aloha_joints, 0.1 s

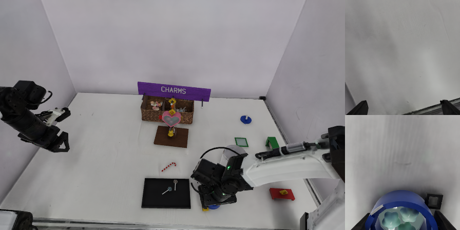R joints 63 95 46 -33 12 52, 159 -161 16, 25 4 -97, 18 -98 1, 67. L joints -3 72 65 -68 5 16, 249 375 178, 24 -8 -97, -33 -94 0, 84. Camera -163 -11 691, 75 0 -67, 2 -100 2
[-0.052, 1.253, 1.126, -1.191, 0.081, 0.276, 0.90, 1.107, 1.656, 0.803, -0.570, 0.207, 0.904, 0.73]

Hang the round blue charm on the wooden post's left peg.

[-0.052, 1.253, 1.126, -1.191, 0.081, 0.276, 0.90, 1.104, 1.631, 0.824, -0.613, 0.196, 0.903, 0.59]
